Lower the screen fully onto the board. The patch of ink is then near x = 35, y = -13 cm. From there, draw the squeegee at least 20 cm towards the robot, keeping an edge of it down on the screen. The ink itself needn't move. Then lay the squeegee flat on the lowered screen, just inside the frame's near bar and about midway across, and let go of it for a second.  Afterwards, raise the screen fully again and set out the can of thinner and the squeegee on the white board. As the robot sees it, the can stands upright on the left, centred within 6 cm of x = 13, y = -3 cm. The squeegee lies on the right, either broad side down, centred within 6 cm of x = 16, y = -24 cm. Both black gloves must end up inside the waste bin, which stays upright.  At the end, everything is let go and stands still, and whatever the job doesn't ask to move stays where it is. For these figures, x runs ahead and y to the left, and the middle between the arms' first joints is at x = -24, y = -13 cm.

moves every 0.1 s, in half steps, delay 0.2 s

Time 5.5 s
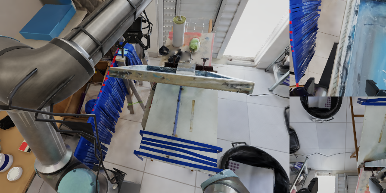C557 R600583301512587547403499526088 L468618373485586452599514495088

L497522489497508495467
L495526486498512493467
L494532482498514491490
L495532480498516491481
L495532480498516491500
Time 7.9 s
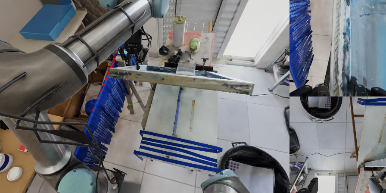C557 R600583301512587547403499526088 L467629367486586452598505480036

L492522475513500497490
L492524475513500497490
L492526475513500497490
L490530473515500498490
L491532471516500496490
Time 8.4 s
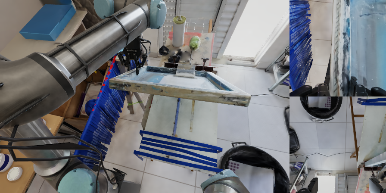C557 R600583301512587547403499526088 L466632364487590458598504480036

L492526475513500497490
L492528475513500497490
L492530475513500497490
L492532473513500497490
L490536473515500498490
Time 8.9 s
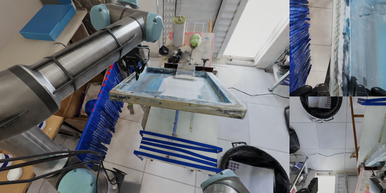C557 R600583301512587547403499526088 L465637360489593464598504480036

L493528478511500497490
L493530478513500497490
L493530478513498497490
L492534475515498498490
L492536475515498498490
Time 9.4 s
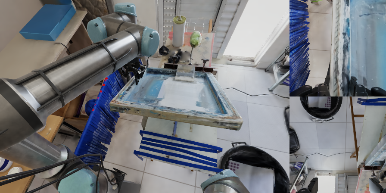C557 R600583301512587547403499526088 L464642357491595471598504480036

L493528480511500497490
L493530480511500497490
L493532480513500497490
L493538478513500497490
L491540477515500498490
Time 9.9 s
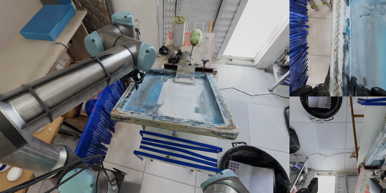C557 R600583301512587547403499526088 L463646354493597478598503481036

L494532482511500497490
L494534482513498497490
L494536482513498497490
L493540480513498497490
L493542480516500496490
